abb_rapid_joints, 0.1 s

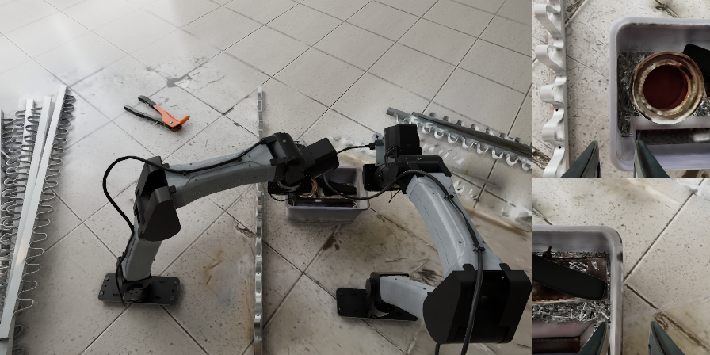R joints 4 66 57 -51 3 -1, 285 -298 171, 50 -2 -87, 6 -100 6, 26. L joints -64 119 114 -72 -22 -65, 253 -67 170, 43 -3 -90, 5 -100 6, 23. Camera -171 -26 828, 56 2 -83, 6 -100 1
T_ROB_R: MoveAbsJ [4.1,66.4,56.6,-50.6,3.2,-1.3], vmax, fine, tool0;
T_ROB_R: g_MoveTo 26.0;
T_ROB_L: MoveAbsJ [-64.0,118.6,113.8,-71.6,-22.2,-65.2], vmax, fine, tool0;
T_ROB_L: g_MoveTo 23.4;

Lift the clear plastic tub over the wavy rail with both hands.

T_ROB_R: MoveAbsJ [3.9,66.3,56.2,-50.0,3.3,-1.6], vmax, fine, tool0;
T_ROB_R: g_MoveTo 26.4;
T_ROB_L: MoveAbsJ [-63.9,118.8,114.0,-72.1,-22.6,-64.8], vmax, fine, tool0;
T_ROB_L: g_MoveTo 22.7;
